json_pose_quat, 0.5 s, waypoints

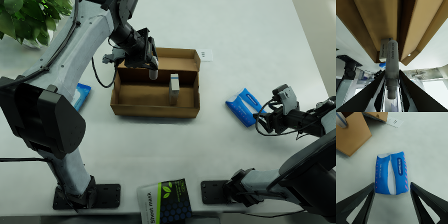R 250 -355 80, 57 39 -73, 53 -85 -5, 74. L 360 20 197, 2 -52 -85, 100 -7 6, 27. Camera -1 14 699, 38 -6 -92, -3 -100 5
{"right": {"position": [0.250, -0.355, 0.080], "rotation": [0.122, -0.896, -0.247, -0.349], "gripper": 0.074}, "left": {"position": [0.360, 0.020, 0.197], "rotation": [0.204, 0.710, 0.650, -0.176], "gripper": 0.027}}

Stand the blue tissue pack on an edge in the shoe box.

{"right": {"position": [0.250, -0.351, 0.077], "rotation": [0.122, -0.885, -0.261, -0.365], "gripper": 0.075}, "left": {"position": [0.350, 0.016, 0.191], "rotation": [0.187, 0.691, 0.670, -0.200], "gripper": 0.021}}
